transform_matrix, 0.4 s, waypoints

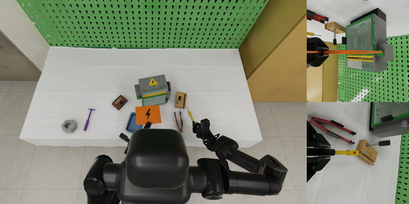R 368 -288 93, 72 26 -64, 34 -94 0, 16. L 327 39 194, 91 -41 -3, 2 -2 100, 6. Camera -21 12 1269, 43 0 -90, 3 -100 1
right matrix: 0.607 0.337 0.720 0.368 0.215 -0.942 0.260 -0.288 0.765 -0.003 -0.644 0.093; gripper: 0.016
left matrix: 0.413 0.023 0.911 0.327 0.911 -0.024 -0.412 0.039 0.012 0.999 -0.031 0.194; gripper: 0.006

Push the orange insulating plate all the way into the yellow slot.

right matrix: 0.607 0.337 0.720 0.368 0.215 -0.942 0.259 -0.288 0.765 -0.003 -0.644 0.093; gripper: 0.000
left matrix: 0.412 0.004 0.911 0.380 0.911 -0.008 -0.412 -0.015 0.005 1.000 -0.007 0.216; gripper: 0.000
